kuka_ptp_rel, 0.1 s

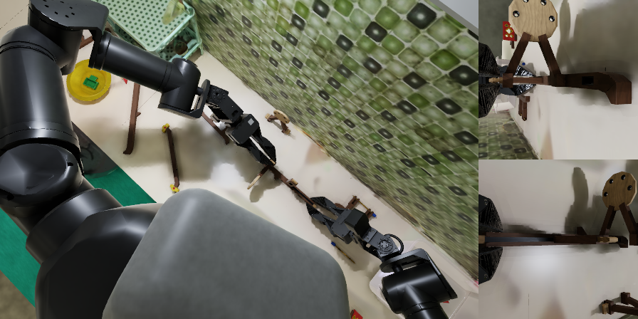R joints 119 -114 -74 -101 -34 -5 31, 308 -145 13, -1 71 -71, 100 0 -1, 16. L joints 116 116 74 -109 -136 9 26, 309 41 103, 0 -87 -49, 100 0 -1, 6. Camera 160 37 851, 11 10 -99, 67 -74 0

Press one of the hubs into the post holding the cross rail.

R: GRIP(0.0)
L: PTP_REL {A1 0.02, A2 0.03, A3 -0.03, A4 0.22, A5 0.10, A6 0.22, A7 0.11}
L: GRIP(25.0)
